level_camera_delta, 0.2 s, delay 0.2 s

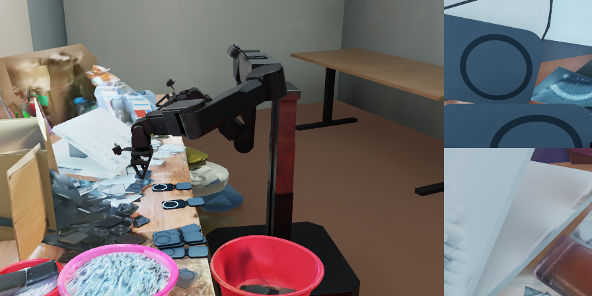R -282 600 2166, -94 31 -13, -14 -1 99, 99. L -292 725 1727, 2 100 -1, 0 1 100, 76. Base. Camera 793, 0 34 94, 100 0 0

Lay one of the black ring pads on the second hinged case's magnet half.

R500500500 L539497503500494501496 B500500501
